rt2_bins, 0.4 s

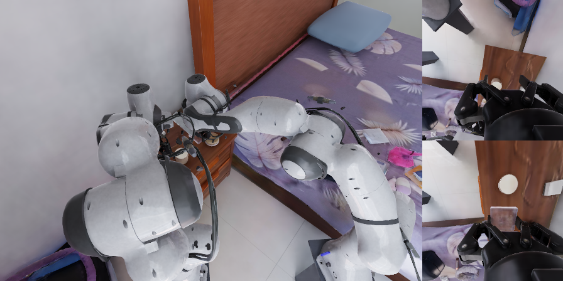R 547 218 132, 3 0 -100, 76 64 3, 69. L 400 393 209, 0 0 -100, 57 82 0, 89. Camera -208 215 1053, 62 -5 -79, -7 -100 0

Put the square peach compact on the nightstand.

0 129 128 128 128 128 127 173 128 128 128 128 128 128 0
